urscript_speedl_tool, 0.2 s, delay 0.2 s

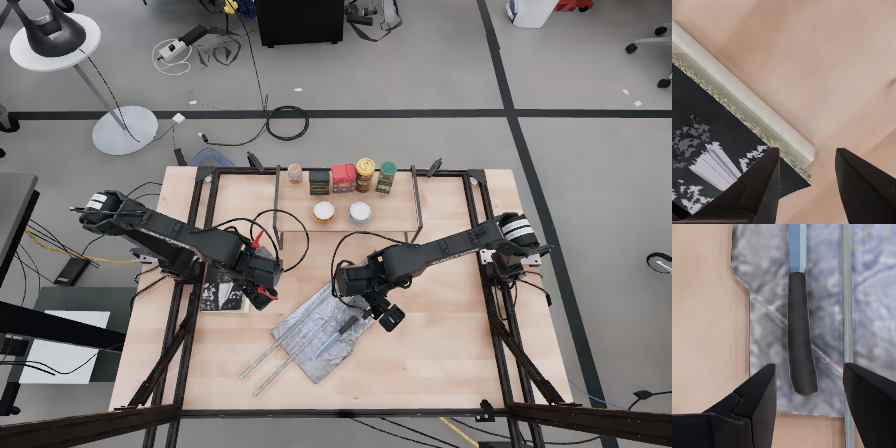R 91 902 187, -22 95 -21, -69 0 72, 30. L -202 899 247, 2 100 0, 69 -1 -72, 25. Camera 1027, 2 90 43, 100 -3 0

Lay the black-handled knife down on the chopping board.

halt
